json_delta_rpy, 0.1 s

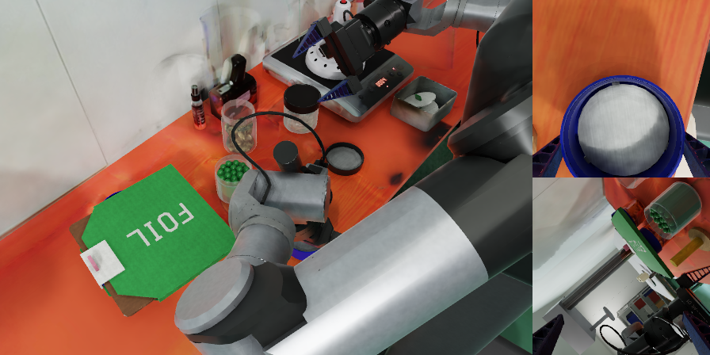R 400 -102 223, 32 91 -27, -64 -1 -77, 103. L 254 108 30, 5 -43 -90, -98 -19 4, 97. Camera 42 528 772, 38 -51 -77, -80 -59 0

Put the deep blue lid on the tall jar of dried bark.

{"right": {"grip": 1.00}, "left": {"position": {"x": -3.3, "y": -8.7, "z": 13.3}, "rotation": {"roll": -4.5, "pitch": 4.3, "yaw": 3.7}, "grip": 0.76}}
